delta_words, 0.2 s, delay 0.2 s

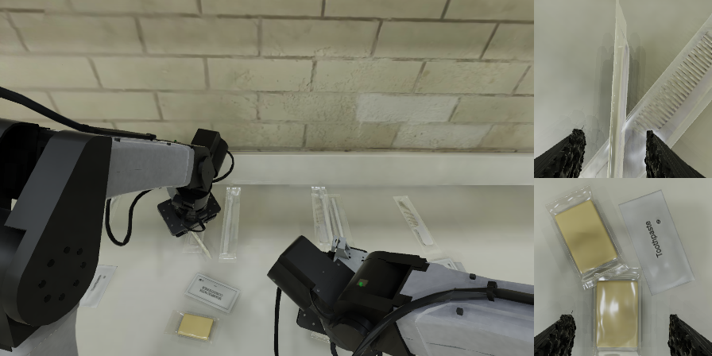R 124 499 215, 13 89 44, 96 0 -29, 60. L -153 518 403, -25 92 30, 79 2 61, 39. Camera 548, 2 69 73, 100 -3 0

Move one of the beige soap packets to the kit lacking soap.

R left 3 down 8 near 6 tipnear 1 tipright 1 open 1 L right 0 tipaway 0 close 39
